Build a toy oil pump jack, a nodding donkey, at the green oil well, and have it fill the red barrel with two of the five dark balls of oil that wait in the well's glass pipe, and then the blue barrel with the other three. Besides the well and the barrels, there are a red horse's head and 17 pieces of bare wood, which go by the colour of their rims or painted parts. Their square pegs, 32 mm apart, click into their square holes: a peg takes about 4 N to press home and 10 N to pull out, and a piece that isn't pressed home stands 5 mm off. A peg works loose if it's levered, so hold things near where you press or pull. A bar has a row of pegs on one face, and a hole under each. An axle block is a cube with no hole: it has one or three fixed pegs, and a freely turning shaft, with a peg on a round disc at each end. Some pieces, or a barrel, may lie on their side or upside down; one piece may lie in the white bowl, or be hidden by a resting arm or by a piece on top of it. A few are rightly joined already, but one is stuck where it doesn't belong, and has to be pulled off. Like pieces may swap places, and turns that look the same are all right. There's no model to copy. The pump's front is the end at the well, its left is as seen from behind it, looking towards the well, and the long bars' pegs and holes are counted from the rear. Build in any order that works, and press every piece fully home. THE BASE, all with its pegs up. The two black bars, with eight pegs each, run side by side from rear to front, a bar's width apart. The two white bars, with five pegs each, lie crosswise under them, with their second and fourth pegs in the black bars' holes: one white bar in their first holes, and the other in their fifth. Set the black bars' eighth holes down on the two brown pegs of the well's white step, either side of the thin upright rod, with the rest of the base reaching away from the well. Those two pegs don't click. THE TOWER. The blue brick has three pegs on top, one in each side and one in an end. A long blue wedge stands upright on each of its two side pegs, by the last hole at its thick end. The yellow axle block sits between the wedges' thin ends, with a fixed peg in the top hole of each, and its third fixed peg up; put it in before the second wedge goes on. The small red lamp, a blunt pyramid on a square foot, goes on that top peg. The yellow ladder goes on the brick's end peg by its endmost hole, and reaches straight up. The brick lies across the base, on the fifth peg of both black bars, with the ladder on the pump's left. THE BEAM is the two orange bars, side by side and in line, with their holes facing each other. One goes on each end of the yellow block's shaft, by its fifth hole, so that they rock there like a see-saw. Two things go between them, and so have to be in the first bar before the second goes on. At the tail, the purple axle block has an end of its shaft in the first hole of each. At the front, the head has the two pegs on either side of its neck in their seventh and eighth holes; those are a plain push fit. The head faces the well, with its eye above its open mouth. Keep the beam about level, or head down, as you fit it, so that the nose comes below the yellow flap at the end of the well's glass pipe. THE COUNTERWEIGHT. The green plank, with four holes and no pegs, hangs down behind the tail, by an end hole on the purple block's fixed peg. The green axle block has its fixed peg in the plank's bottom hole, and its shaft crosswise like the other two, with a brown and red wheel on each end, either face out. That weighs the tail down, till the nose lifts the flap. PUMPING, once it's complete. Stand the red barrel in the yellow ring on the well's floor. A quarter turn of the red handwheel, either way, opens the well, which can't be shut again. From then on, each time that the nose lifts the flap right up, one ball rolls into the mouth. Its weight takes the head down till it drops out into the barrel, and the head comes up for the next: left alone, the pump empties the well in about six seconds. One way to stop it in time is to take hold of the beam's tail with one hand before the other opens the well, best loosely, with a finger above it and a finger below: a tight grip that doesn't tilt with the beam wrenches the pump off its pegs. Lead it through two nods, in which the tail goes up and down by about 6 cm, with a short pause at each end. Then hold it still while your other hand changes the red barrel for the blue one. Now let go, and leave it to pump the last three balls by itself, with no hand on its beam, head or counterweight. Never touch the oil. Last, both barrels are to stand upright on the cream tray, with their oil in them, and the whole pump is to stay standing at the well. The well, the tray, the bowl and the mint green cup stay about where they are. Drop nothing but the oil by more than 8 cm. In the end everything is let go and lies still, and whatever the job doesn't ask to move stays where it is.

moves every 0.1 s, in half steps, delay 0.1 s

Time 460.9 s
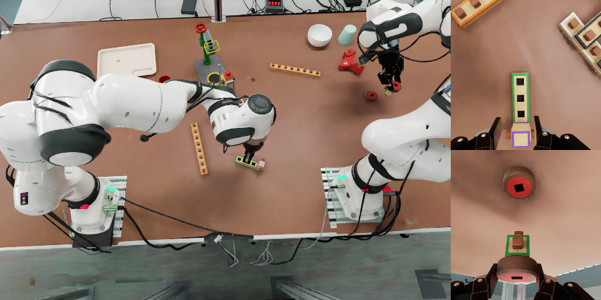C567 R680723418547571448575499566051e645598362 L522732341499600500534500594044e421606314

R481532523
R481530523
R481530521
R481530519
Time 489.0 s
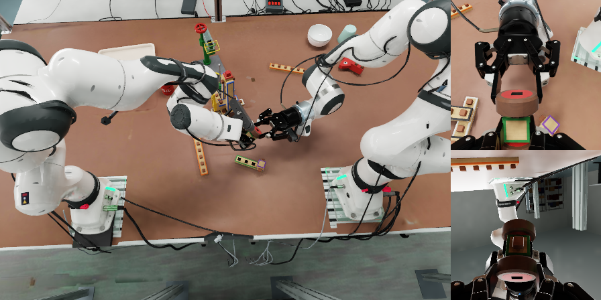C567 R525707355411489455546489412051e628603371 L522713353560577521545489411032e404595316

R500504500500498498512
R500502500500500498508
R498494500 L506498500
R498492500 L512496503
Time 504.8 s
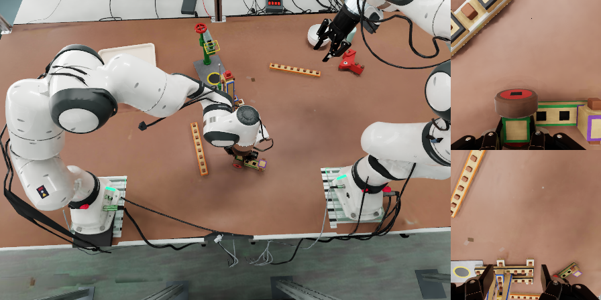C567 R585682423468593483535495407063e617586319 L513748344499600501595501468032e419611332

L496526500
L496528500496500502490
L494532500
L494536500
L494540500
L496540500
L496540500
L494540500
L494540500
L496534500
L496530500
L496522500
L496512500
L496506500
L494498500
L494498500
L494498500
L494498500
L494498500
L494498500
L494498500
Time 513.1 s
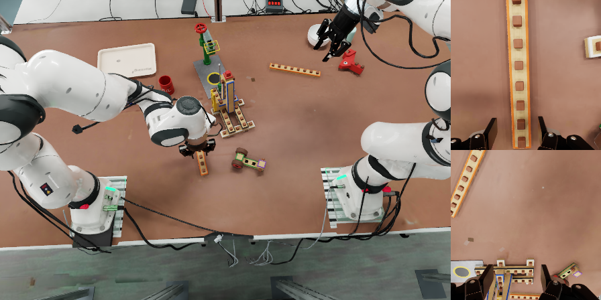C567 R585682423468593483535496407063e617586319 L471741345500600499597500523054e394591318

L504494500
hold
hold
hold
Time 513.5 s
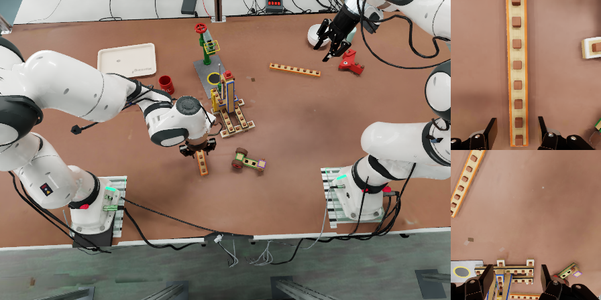C567 R585682423468593483535496407063e617586319 L472740345501600500597499524054e393591317

L496502504
L496502504
L498502502
hold
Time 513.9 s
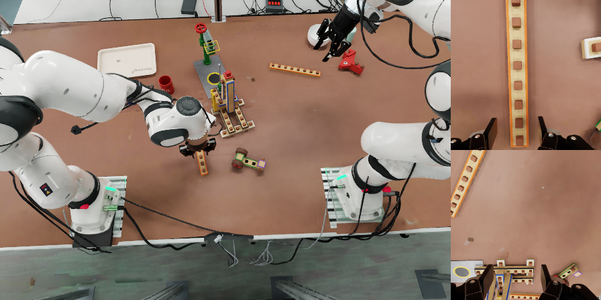C567 R585682423468593483535496407063e617586319 L471740345500600501597500524054e393591317

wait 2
L500508500
L500514500
L500530500
L502544500
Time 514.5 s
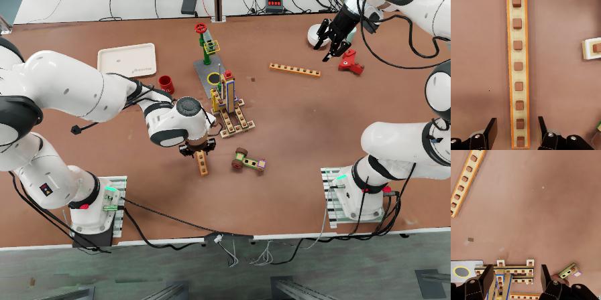C567 R585682423468593483535496407063e617586319 L471740345500600501597500523054e393591317

L506558498
L512564497
L514564497
L516560497494500498500
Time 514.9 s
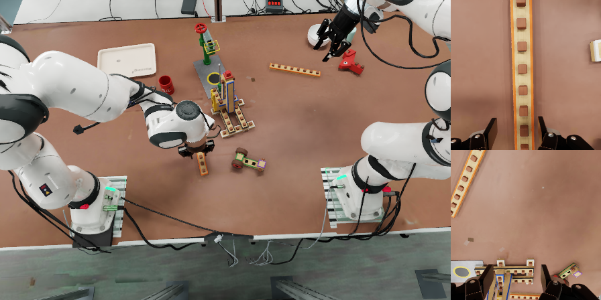C567 R585682423468593483535496407063e617586319 L469744345499600503597501523054e395592319

L518552499
L520544499
L522538501
L524536501
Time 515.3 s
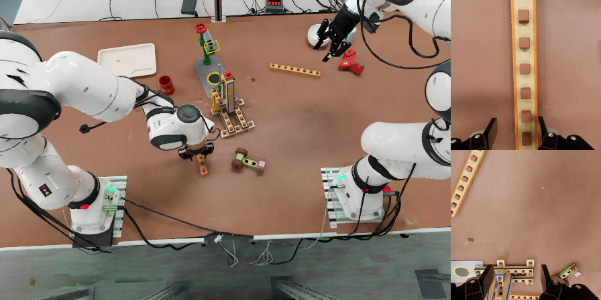C567 R585682423468593483535496407063e617586319 L468749345498600501597501523054e399594322

L524536501
L524534501
L522532499
L522528501
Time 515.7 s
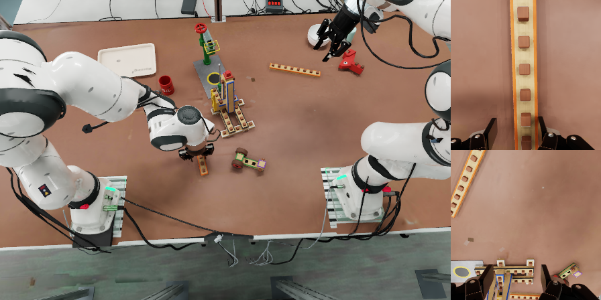C567 R585682423468593483535496407063e617586319 L468751345498600501597501523054e400595323

L522526501
L522522501
L524522501
L522522501
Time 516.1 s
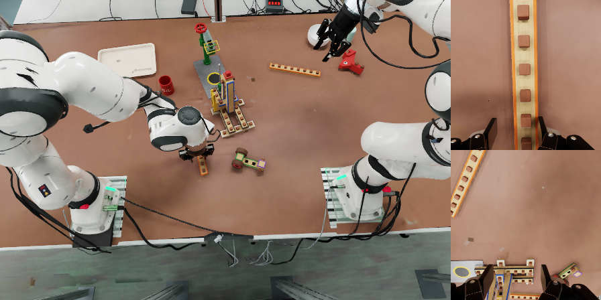C567 R585682423468593483535496407063e617586319 L469752345498600501597501523054e401595324

L520522501
L514518501
L508510500
hold
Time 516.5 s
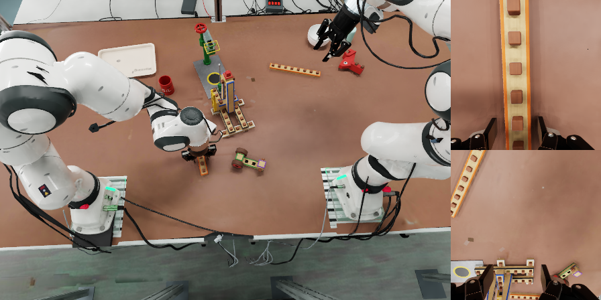C567 R585682423468593483535496407063e617586319 L471755345499600500597501523054e403597326

L500496500
L496492500
L496492500
L496492500
L496492500
L496492500
L496492500
L496492500
L496492500
L494492500502500500460
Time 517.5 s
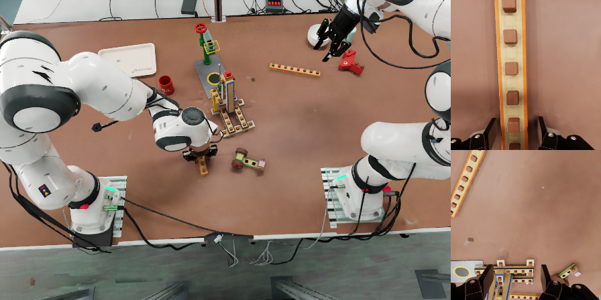C567 R585682423468593483535496407063e617586319 L472755345500600500597500523054e404598326

L494494500502500500460
L492496498500500500460
L492498498500500500462
L494500500500500500468
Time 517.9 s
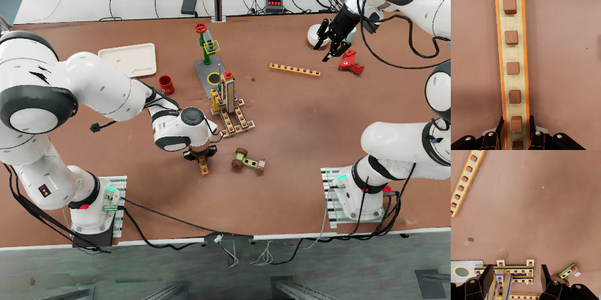C567 R585682423468593483535496407063e617586319 L472754345500600500597500523032e404597326

L498500500500500500468
L502500502500498500468
hold
hold
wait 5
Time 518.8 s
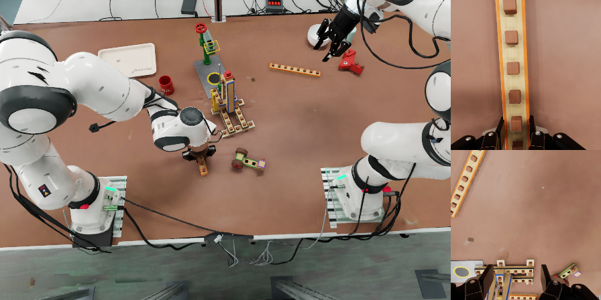C567 R585682423468593483535496407063e617586319 L471754345500600501597500524032e403597325

hold
R500500502500496504500 L502492500
R500500502500492508500 L502486500
R500498504501484516500 L500466500
R498498506503478524500 L498448498
R496496508502472530500 L498424498
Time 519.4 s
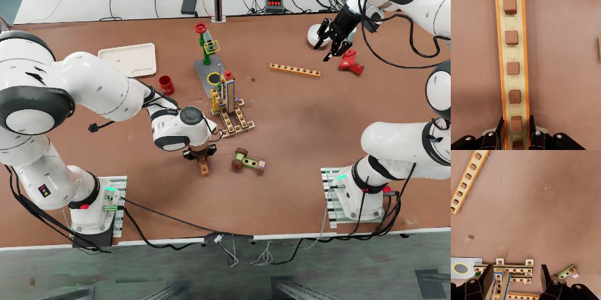C567 R586682424466593484541499409063e618586319 L472752346500600501597499524032e402596324

R494496506502468534500 L498406498498502500490
R490496503498474528500 L496420498
R488492505500476528500 L498418504
R484488507500476528500 L498418504496504498490
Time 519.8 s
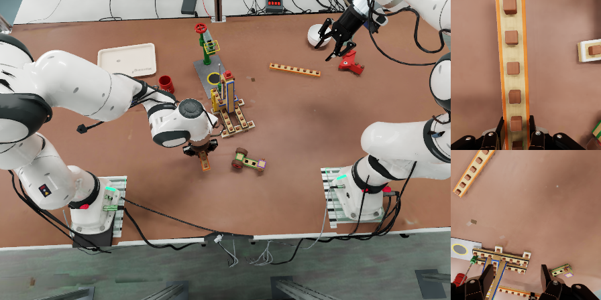C567 R587683424456588481552508415063e620586323 L474741346501600503597498525032e395592318

R484486507502476528500 L502418504496504498490
R486484507502476528495 L506412506496506496490
R485486509504476530495 L510406509496506496490
R485486509504474530500 L514404509494506496490
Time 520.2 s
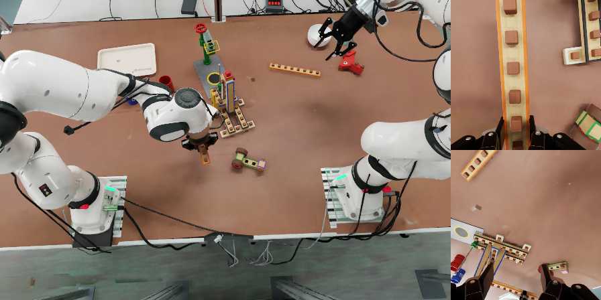C567 R587682425448583479561518422061e623586327 L475728348504600504597496525032e388588312

R487486509504476530500 L516402509494506496490
R487486509506476530500 L518404509494506496490
R487486509506476532500 L518404509494506496490
R487484509506476532500 L518406509494506496490
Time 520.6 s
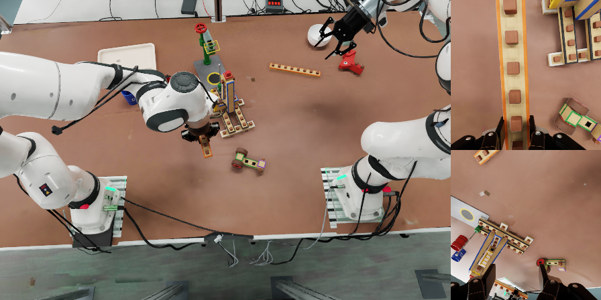C567 R586682426441577476566530431058e626586331 L478713350506600504597493524032e381587306

R489484511508478533500 L518406509494506496490
R489484511508478533500 L518406509494506496490
R489484511508480533500 L519406511494506494490
R491484512510480533500 L519406511494506494490
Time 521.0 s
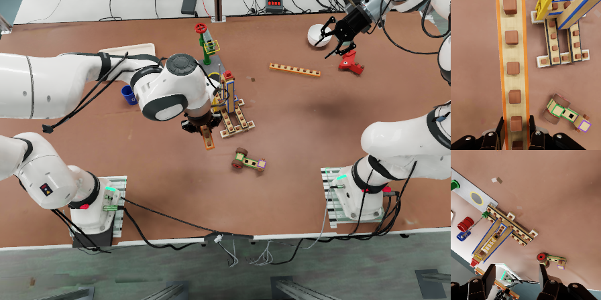C567 R586681427433569474568543441058e628586335 L481699352509599505597490523032e376586301

R491484512510480533500 L519406511492506494490
R493482512512480533500 L523408513492508494490
R493482514512480535500 L529410518492508492490
R495482514512482533500 L529422518492508492490
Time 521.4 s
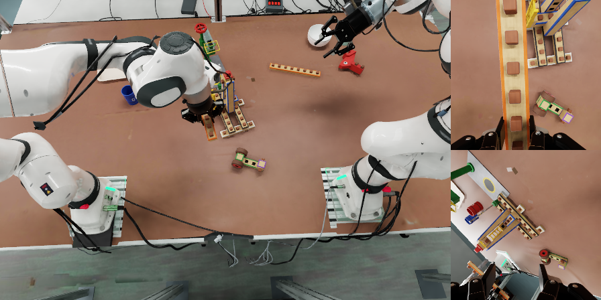C567 R585681428427562472566557452058e631587340 L484684354513599506596486523032e373586299

R495482514514482535500 L545438527495510484490
R497480514516480539500 L558450535495512478490
R497480512512484533500 L550470531495512480490
R499482514512486533500 L562486542498512474490
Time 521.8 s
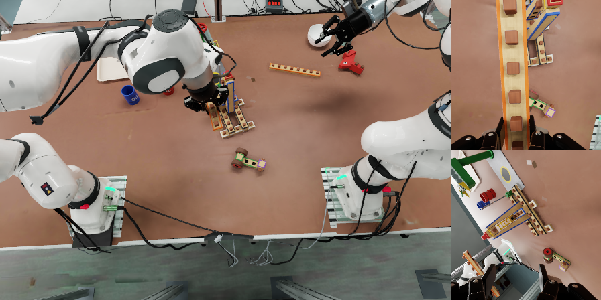C567 R585680429421553470561570463058e634589344 L489673358520598506596479520032e372586299

R499480514514486535500 L575500548498512468490
R497480512512488533500 L577508551498512468490
R499480514514488535500 L583520557500514468490
R499480514516488537500 L589526561502514466490
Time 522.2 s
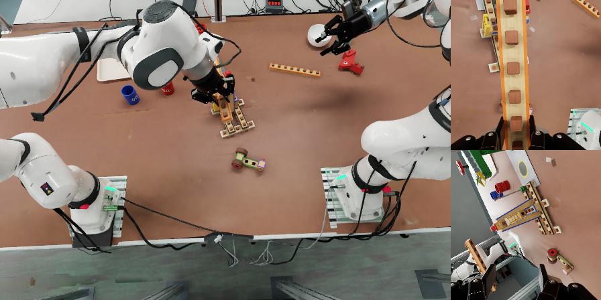C567 R584680430416544469552581473058e637591349 L498669363536593507592464516032e373586300

R499480514514488535500 L583526557502512470490
R501480514516488535500 L585526559502512468490
R501480514518488537500 L591524559502512466490
R501480514516490535500 L585520557504512468490
